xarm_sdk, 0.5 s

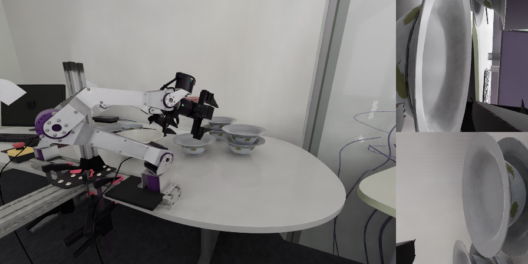R 242 -405 231, 85 -40 -35, -32 14 -94, 89. L 424 -125 109, -24 -92 -31, -8 -30 95, 39. Camera -372 -583 348, 90 36 -27, 37 -93 0
right.set_servo_cartesian([241.8, -405.3, 230.7, -110.4, -0.2, -115.0])
right.set_gripper_position(849)
left.set_servo_cartesian([424.1, -124.6, 109.0, 108.2, -0.3, -14.8])
left.set_gripper_position(377)

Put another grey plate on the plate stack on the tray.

right.set_servo_cartesian([241.7, -405.3, 230.6, -110.4, -0.3, -115.0])
right.set_gripper_position(850)
left.set_servo_cartesian([413.9, -157.1, 83.6, 108.0, -0.1, -14.7])
left.set_gripper_position(215)
